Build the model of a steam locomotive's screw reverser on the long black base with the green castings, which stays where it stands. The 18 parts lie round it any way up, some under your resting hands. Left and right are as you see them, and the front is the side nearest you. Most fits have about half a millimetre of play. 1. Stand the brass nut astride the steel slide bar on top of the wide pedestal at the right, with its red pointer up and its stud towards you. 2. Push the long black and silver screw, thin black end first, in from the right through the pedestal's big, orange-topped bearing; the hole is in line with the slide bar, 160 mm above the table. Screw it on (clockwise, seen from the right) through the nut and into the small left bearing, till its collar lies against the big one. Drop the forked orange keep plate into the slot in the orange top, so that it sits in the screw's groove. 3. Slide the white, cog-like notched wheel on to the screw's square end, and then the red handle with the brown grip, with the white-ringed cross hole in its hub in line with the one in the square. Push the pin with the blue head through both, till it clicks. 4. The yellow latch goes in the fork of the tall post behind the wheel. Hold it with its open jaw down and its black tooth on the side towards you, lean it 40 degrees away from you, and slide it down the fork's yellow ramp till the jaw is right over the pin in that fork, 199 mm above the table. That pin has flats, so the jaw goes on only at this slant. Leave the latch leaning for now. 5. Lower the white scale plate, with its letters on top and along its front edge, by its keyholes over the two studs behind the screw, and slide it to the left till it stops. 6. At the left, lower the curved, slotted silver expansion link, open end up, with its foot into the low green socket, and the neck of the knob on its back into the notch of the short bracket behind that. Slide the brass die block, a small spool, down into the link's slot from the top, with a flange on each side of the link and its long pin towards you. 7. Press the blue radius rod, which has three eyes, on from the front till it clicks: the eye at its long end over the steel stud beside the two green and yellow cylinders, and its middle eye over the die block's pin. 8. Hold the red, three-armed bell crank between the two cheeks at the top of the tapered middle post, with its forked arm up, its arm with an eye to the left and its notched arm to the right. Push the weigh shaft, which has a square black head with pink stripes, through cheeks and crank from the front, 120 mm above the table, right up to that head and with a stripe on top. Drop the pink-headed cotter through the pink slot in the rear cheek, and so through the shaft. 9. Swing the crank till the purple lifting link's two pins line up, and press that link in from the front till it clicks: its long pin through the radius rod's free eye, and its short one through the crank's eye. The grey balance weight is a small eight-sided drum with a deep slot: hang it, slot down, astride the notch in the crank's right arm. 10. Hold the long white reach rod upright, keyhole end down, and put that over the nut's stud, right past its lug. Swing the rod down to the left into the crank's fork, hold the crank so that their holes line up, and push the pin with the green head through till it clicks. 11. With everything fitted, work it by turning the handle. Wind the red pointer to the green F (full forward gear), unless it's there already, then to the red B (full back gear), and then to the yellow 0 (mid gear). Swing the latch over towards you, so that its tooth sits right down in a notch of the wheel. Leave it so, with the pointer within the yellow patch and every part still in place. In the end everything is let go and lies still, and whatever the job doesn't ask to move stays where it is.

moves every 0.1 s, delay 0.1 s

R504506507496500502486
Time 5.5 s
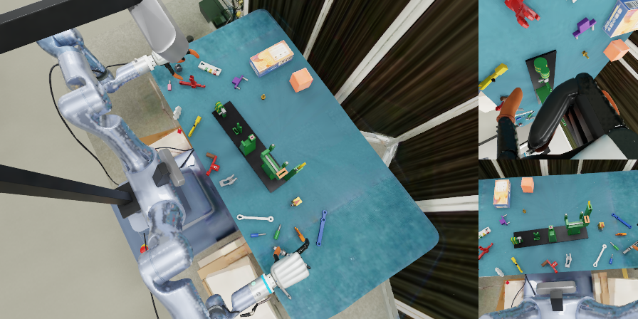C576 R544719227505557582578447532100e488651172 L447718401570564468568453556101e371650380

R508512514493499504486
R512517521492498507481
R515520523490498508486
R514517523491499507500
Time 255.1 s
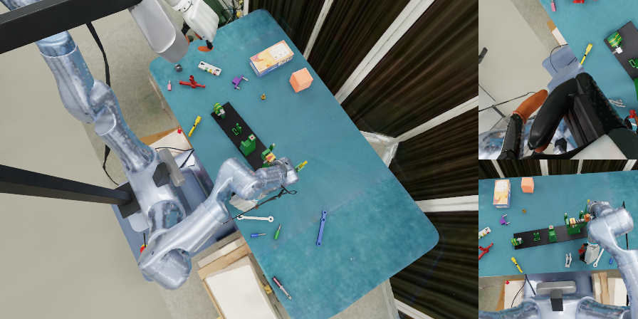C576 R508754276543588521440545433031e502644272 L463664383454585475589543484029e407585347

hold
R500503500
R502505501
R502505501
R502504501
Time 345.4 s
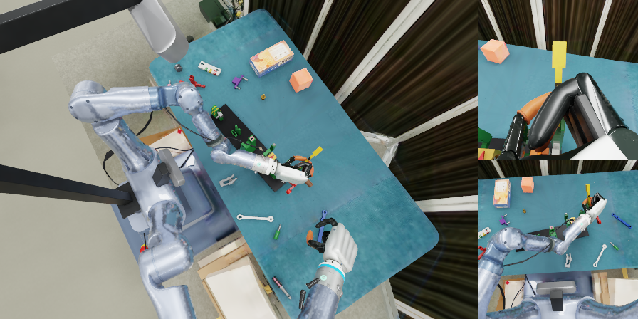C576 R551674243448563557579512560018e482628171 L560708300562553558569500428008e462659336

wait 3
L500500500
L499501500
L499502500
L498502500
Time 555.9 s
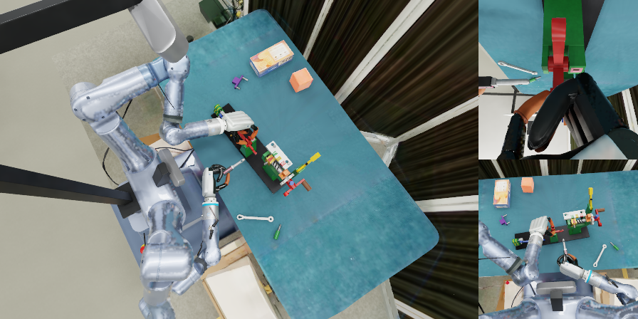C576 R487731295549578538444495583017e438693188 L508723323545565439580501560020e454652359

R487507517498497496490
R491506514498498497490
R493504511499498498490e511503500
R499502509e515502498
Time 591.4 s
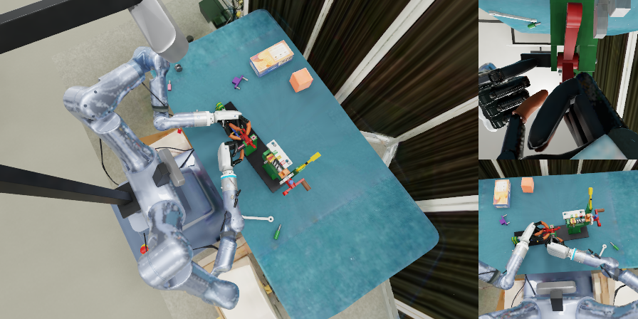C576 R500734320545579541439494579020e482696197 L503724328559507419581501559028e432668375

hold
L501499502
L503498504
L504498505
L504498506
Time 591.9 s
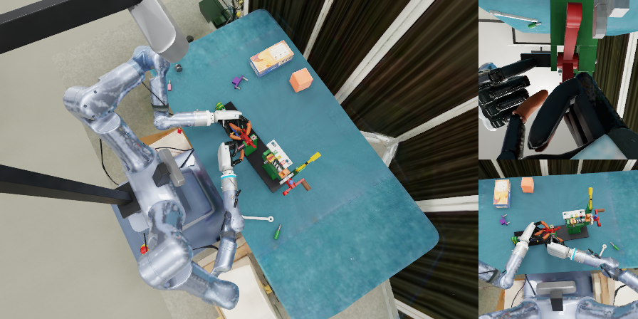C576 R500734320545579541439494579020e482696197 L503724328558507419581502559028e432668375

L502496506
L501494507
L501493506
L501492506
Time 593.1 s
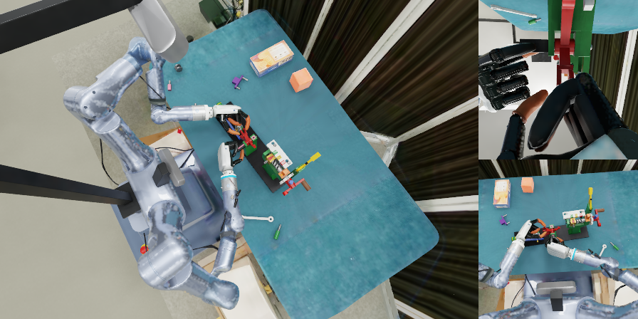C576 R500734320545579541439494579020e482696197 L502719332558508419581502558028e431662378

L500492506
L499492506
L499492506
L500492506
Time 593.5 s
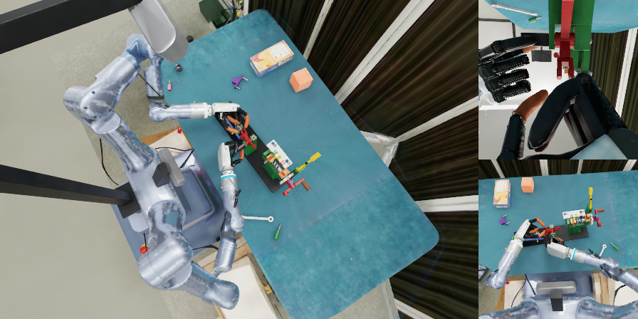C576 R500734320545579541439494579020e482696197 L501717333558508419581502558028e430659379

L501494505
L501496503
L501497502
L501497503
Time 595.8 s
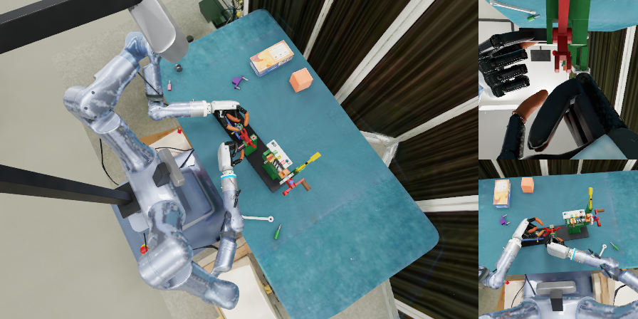C576 R500734320545579541439494579020e482696197 L501715334559508419581501559028e430658380

R500500500500500500511
R500500500500500500511
R500500500500500500507
hold
hold
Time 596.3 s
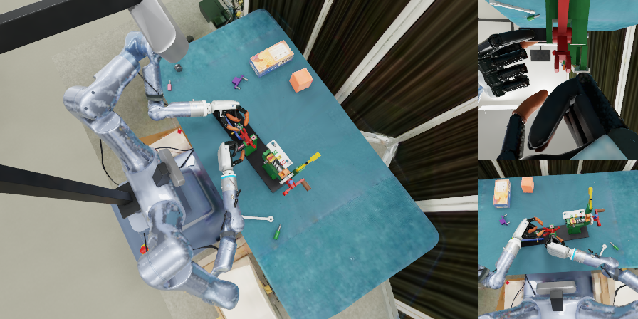C576 R500734320545579541439494579028e482696197 L501715334559507419581501559028e429658380

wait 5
R501489499 L492503507501500500500
R501478497 L484507514502501501500
R505475488501501501500 L478511521507502503500
R510479479502502502500 L475512522510504504500
R512483478502503503500 L477511520509504503500
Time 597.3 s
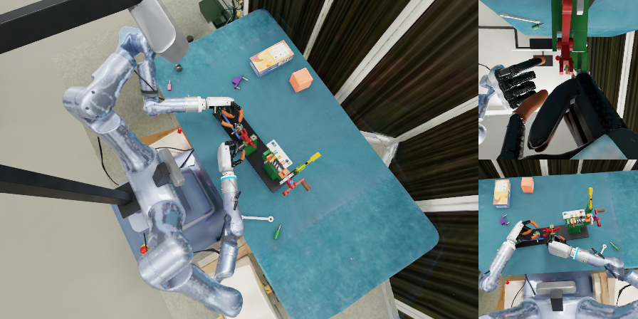C576 R501727316544580541440492579028e484692192 L494718340557514419582499557028e425656382

R512485476503504505500 L477510520510504503500
R513485472504505506500 L476511520511504504500
R515486470504506507500 L476511522511504504500
R514486471504506507500 L475511522511504504496
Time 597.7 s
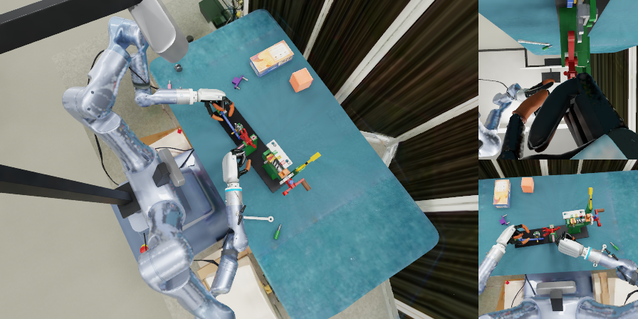C576 R506721305541581542446484582028e478687184 L484722348551528418586495552028e420651385

R514486470505506507500e475494485 L475511522512504505500
R513486471505505507500e475495487 L476511521511504505500
R514487470504505506500 L476511521511505504500
R515487469504506507500 L475512522511505504500
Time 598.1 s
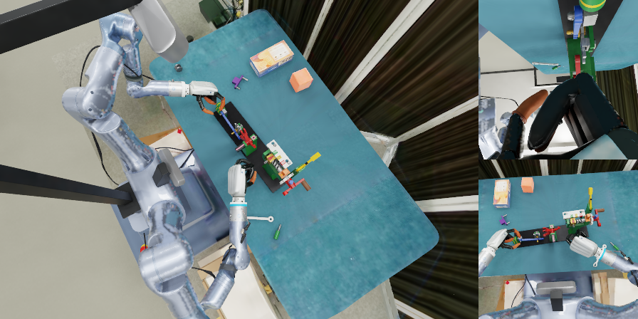C576 R512715293535582545455473585028e469684178 L474727357543544421589493545028e416647386

R515487470504506507500 L475511522511504504500
R515487471504506507500e478496494 L475510521511504504500
R515487470504506507500e477498496 L475510521511504504500
R515487470504506505500 L476511521511504504500
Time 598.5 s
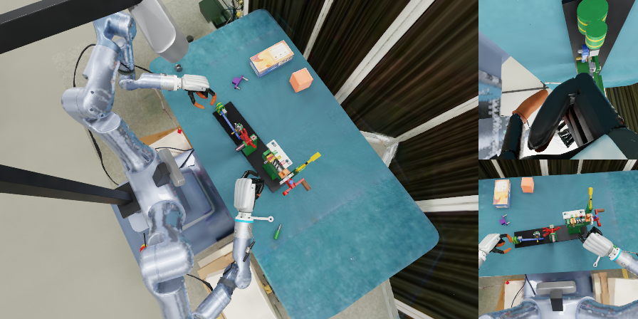C576 R517710281529583547466463586028e462680174 L464732366536558427592491538028e413645387

R514487470505506506500 L476511521511504504500
R514486469505506507500 L475511522511505504500
R514486470504506507500e483500500 L475510522511504504500
R515486470504506507500e482504503 L475510521511504504500
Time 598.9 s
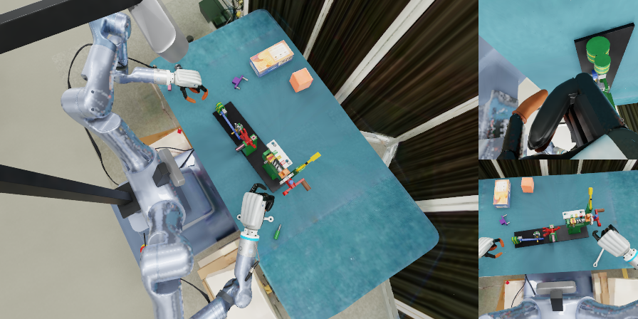C576 R523704268524583551477454586028e456677172 L454736375528571435595491530028e409645387

R516487470504506505500 L475511521511504504500
R514487471504506506500 L476511521511504504500
R514486470504506507500 L476511520510504504500
R514487469504506507500e490503503 L475511519510505504500
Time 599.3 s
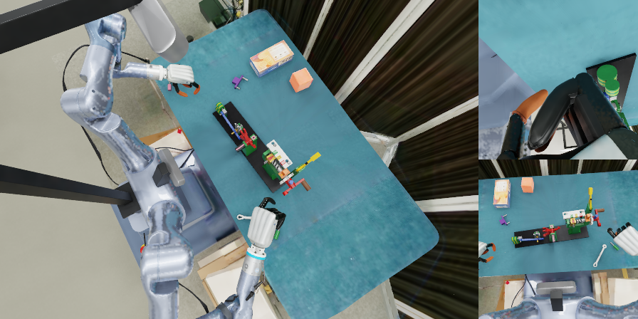C576 R528699256520582554490447584028e451677171 L444740384520582447597492523028e405647388

R514487470504506506500e490508505 L475511519510505504500
R514487472503506504500 L475512519511504504500
R513488472503505504500 L474512520511504504500
R512489474502504504500e501502501 L476511519509504504500
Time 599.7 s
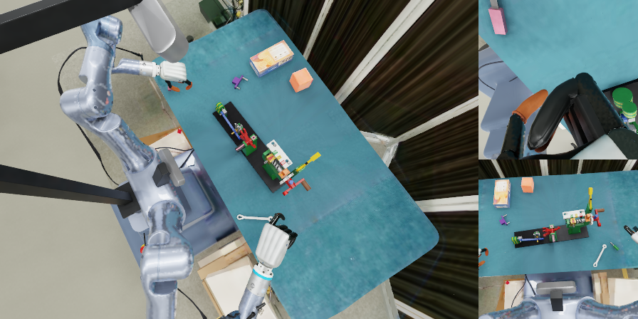C576 R534693244516580557502442581028e448677172 L434745392512591460599494515028e401650388

R510491480501502502500e502508504 L476511519510505504500
R508493486 L475512520511505504500
R506494489500500500500 L475512519510504504500
R503496493 L478513516506502503500
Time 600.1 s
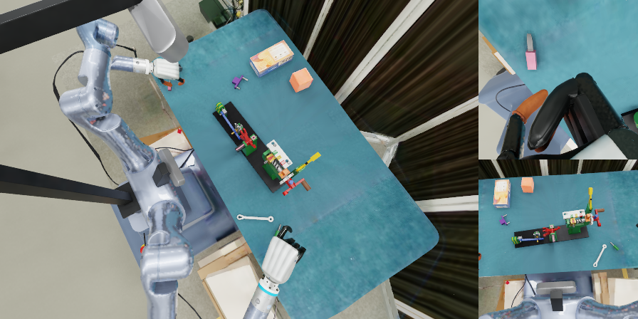C576 R537690236515580558506441580028e449678172 L424749401504596474600498508028e396654387

R501498498e501511507 L482513514503501502500
Re500514509 L485511511503501501500
L488509509
L491507506
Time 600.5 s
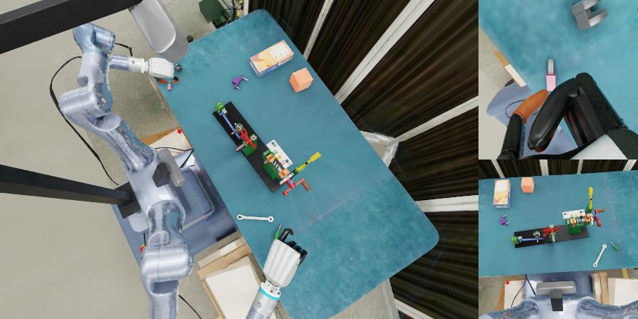C576 R538690235515580558506441580028e450680173 L416754407501598479600500505028e391659386

L496508503
L499509500
Re501507505 L500509499
Re500508505 L500508500
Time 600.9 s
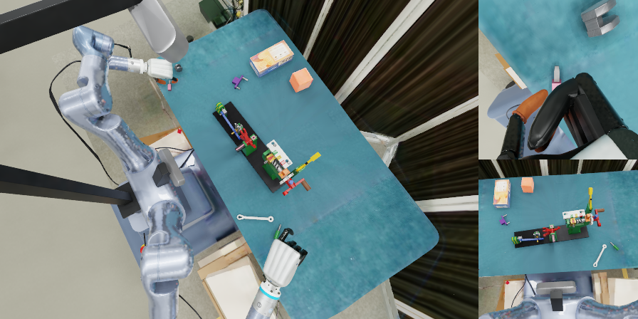C576 R538689235515580558506441580028e450680173 L415757408501598480600500505028e389663384

L499508500
L499508500
L500505500
L500502500
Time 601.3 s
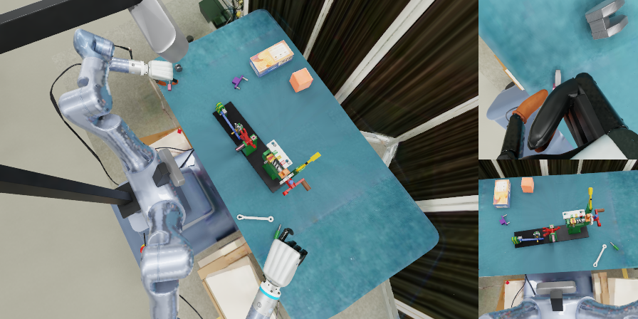C576 R538689235515580558506441580028e450682175 L414760408501598479600500505028e388665383

hold
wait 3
L501503499
L501506499
L500506499
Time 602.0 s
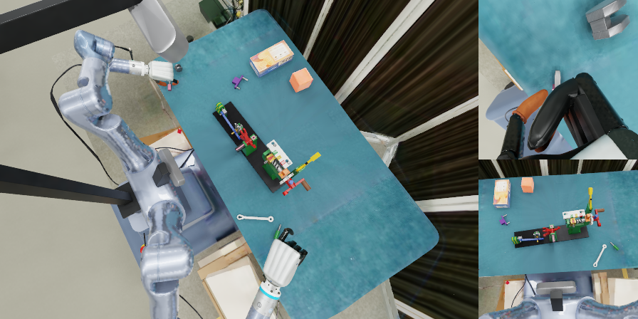C576 R538689235515580558506441580028e450682175 L414761407502598479600500506028e388666383

L500505499
L500504499
L500504499
L500502500
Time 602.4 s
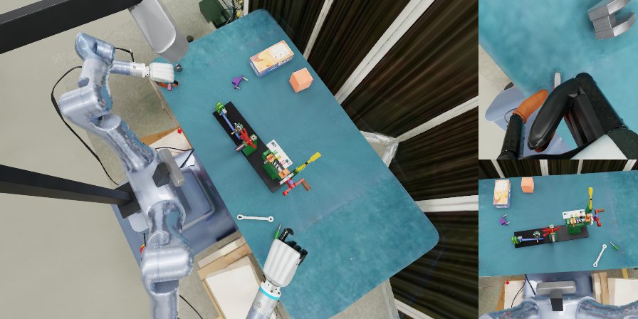C576 R538689235515580558506441580028e450682175 L414763407502598479600500505028e387668382

hold
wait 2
L500501500500500500489
L500503500500500500489
L500502500500500500482
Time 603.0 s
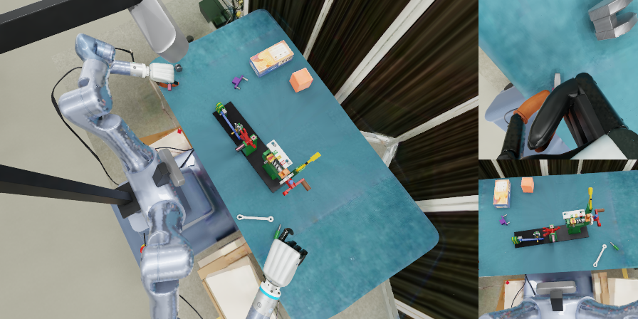C576 R538689235515580558506441580028e450682175 L415763407502598479600500505019e387669382

L500501500500500500486
L500500500500500500492
L500500500500500500492
L500500500500500500492
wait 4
L501489499
L501477499
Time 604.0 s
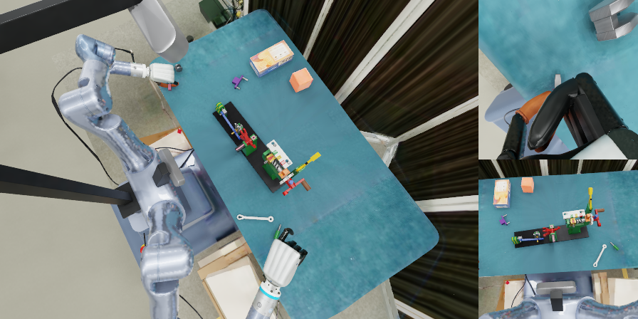C576 R538689235515580558506441580028e450682175 L415763407502598479600500506013e388668382

L512467491494501501492
L521464482488501503492
L530464476486502503492
L532467473485501504492
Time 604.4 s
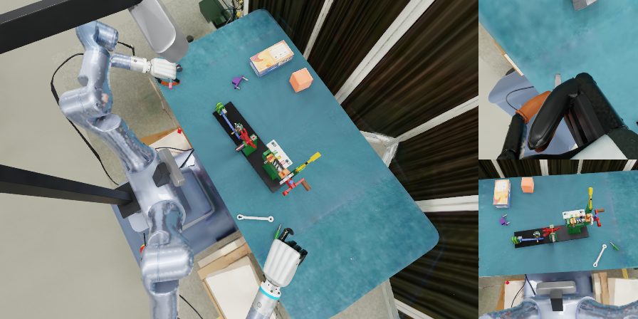C576 R538689235515580558506441580028e450682175 L421751401499595467600503505013e397654387

L533469471485501505492
L533469472486501506492
L533469471487500506492
L534469471489499506492
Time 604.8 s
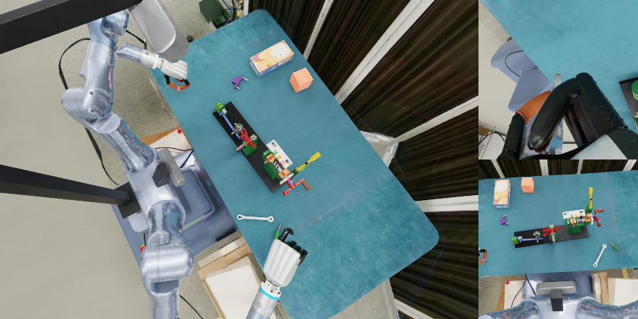C576 R538689235515580558506441580028e450682175 L435738388492584447599511504013e412637386

L533469471490498506492
L533469471490498506492
L533470470491498506492
L533470470492497506492
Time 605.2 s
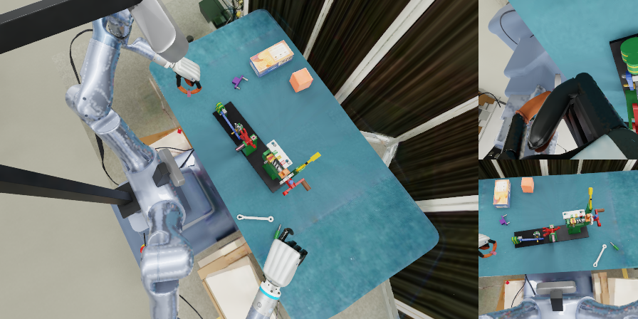C576 R538689235515580558506441580028e450682175 L449725375488573433598521505013e425621378

L533470470492496506492
L533470471493497505492
L533470470494497504492
L533471470495496504492
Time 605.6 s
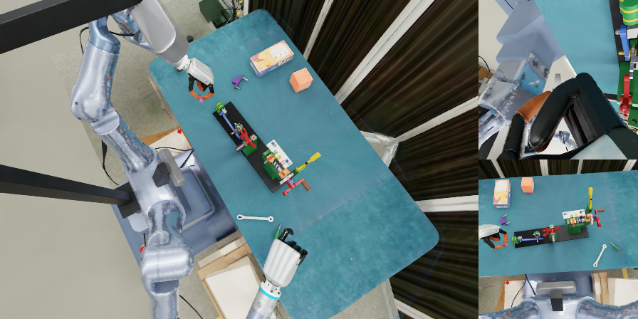C576 R538689235515580558506441580028e450682175 L463713362487562423595531509013e432606364

L533471470495495504492
L533471470495495503492
L533471470495496502492
L532471470496496502492
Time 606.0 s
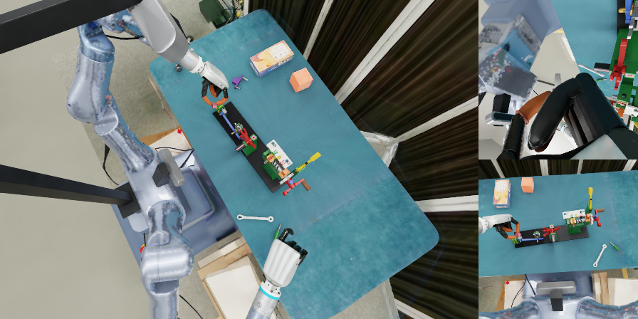C576 R538689235515580558506441580028e450682175 L477700349491553416592537514013e434596349

L532471470496496501492
L532471470496496501492
L530473472497496501492e500493464
L529475473498497500492e501496467
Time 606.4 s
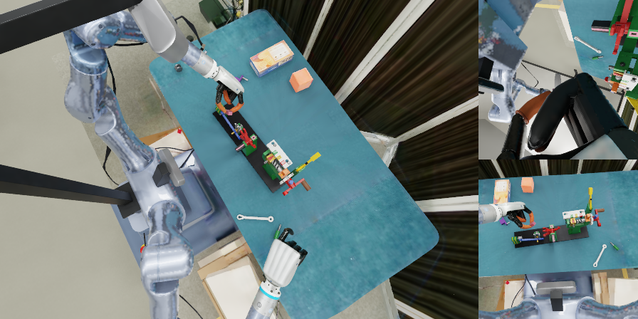C576 R538689235515580558506441580028e450682175 L491687336498545411589541519013e433590335

L522482479498498500492
L515487485499499500492
L507494494
L502499498
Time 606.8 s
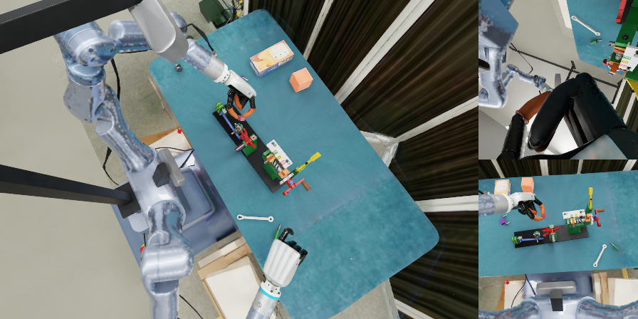C576 R538689235515580558506441580028e450682175 L500680328502542409588541521013e433589326

hold
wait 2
R497498510500499501500
R494496520500498503500
R490495528500496507500
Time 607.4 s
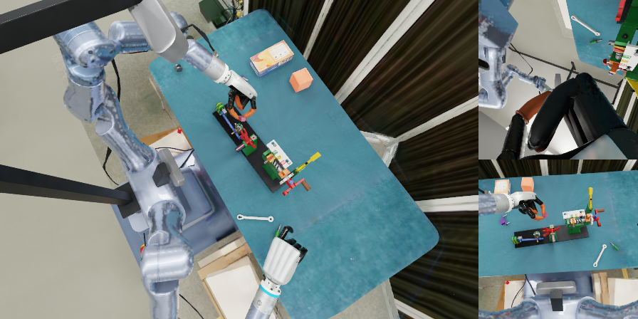C576 R537689238514580558506440580028e450682174 L500680328502542409589541521013e433589325

R490495531500494509500
R492496527499495507500
R492495528499494508496
R490494531499493510500
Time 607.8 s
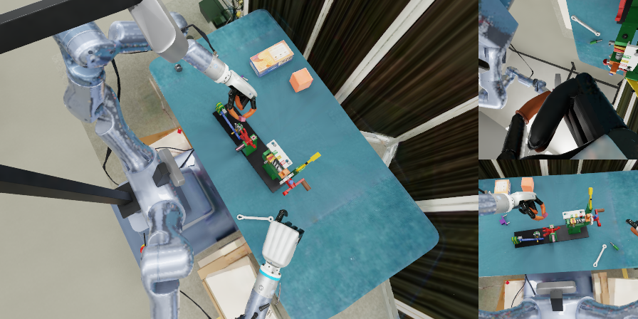C576 R533687250499580559508441580028e452679173 L500680328502542409589541521013e433589325

R490494529499493509500
R491495529499493509500
R490494532499493510500
R490494529499493508500e523494500
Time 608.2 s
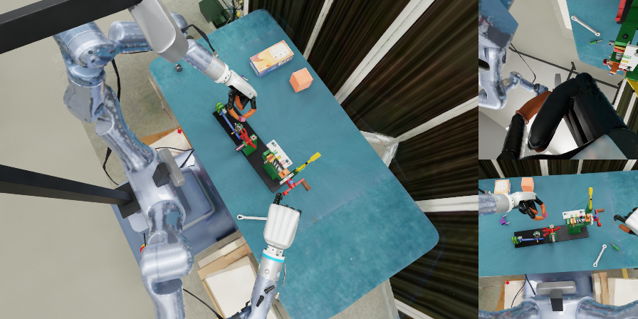C576 R529684262481579558508443582028e461674170 L500680328502542409589541521013e433589325

R490494529500493508500e525495502
R491494532500493509500
R490494530499493509500
R490494529499493509500
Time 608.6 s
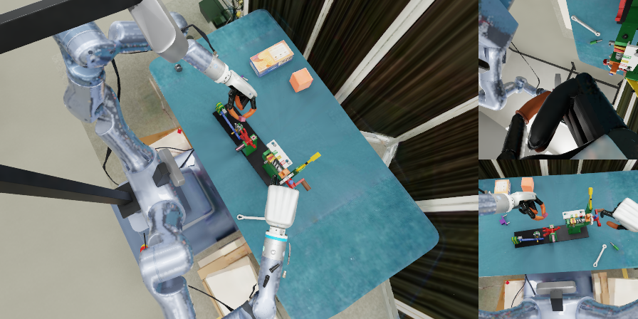C576 R525682275464575555508444582028e472671171 L500680328502542409589541521013e433589325

R489493532500493510500
R490494529500494509500
R491495529499494509500
R490494532499493510500
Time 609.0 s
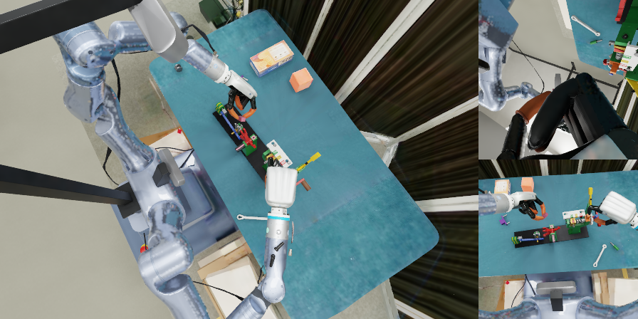C576 R521679287449569551508445583028e484667174 L500680328502542409589541521013e433589325

R491494529500493508500
R491495529500493509500e527500521
R490494532499493511500
R490495529500493508500
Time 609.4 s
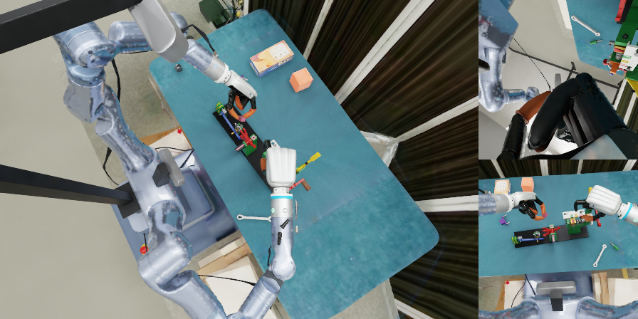C576 R517677300434560544508447584028e496665182 L500680328502542409589541521013e433589325

R490495529500494508500
R489494532500493510500
R489494530500493509500
R489497526500495506500
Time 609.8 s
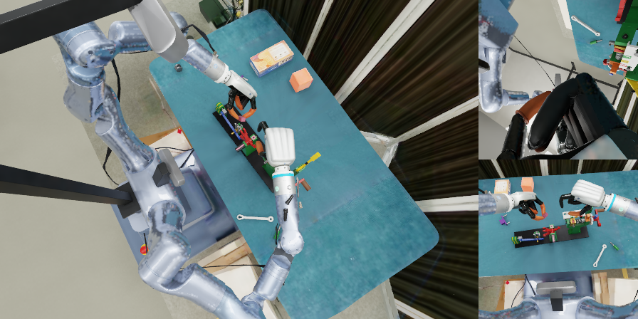C576 R513674312423551538507448585028e506664192 L500680328502542409589541521013e433589325

R488498522500497504500
R490499519500498503500
R493500515
R494500511500499502500
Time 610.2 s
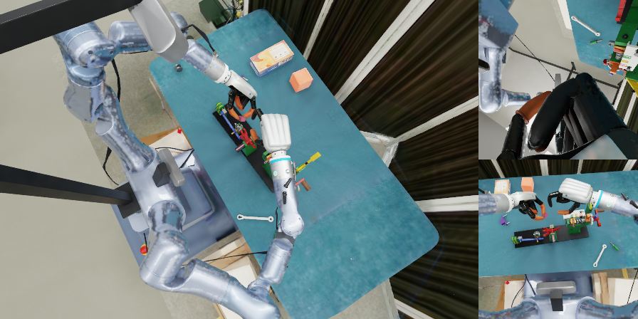C576 R509673321418547534506448585028e511664200 L500680328502542409589541521013e433589325

R494501507
R494503505
R493504504
R493504503
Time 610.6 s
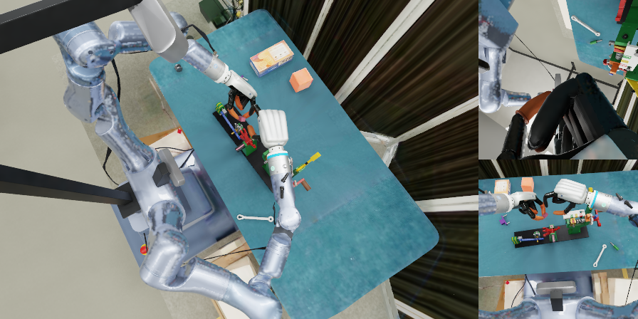C576 R507674324417545534506448585028e512664202 L500680328502542409589541521013e433589325

R493503503
R493503503
R495502502
R498501501
